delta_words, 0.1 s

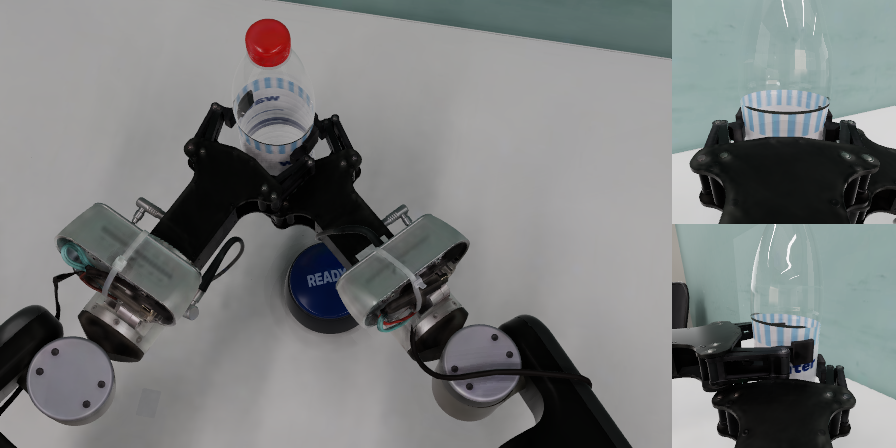R -53 678 368, -61 -1 79, 79 0 61, 66. L -57 647 366, 54 1 84, 84 0 -54, 58. Camera 820, 0 92 40, 100 1 0

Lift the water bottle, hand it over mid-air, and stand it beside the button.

R right 2 down 4 away 1 tipnear 1 open 3 L right 1 up 4 tipaway 0 close 20
